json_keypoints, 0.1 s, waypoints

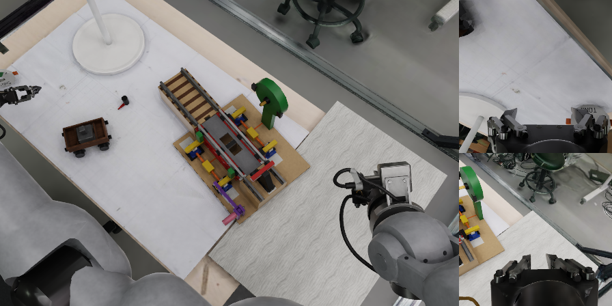R 469 -5 246, 55 29 -78, 67 -71 21, 24. L 176 811 64, 58 32 -75, -66 73 -20, 87. Camera 91 35 1016, 29 24 -93, 64 -77 0
{"right": {"points": [402.7, -39.4, 339.5, 453.9, 11.2, 241.0, 483.8, -20.4, 250.2]}, "left": {"points": [107.0, 772.3, 153.5, 141.1, 849.9, 53.0, 211.8, 771.9, 74.2]}}

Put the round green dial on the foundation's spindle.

{"right": {"points": [402.5, -39.2, 340.1, 453.8, 11.5, 241.6, 483.7, -20.3, 251.0]}, "left": {"points": [66.2, 793.7, 135.9, 104.9, 878.2, 42.8, 183.6, 814.8, 80.3]}}
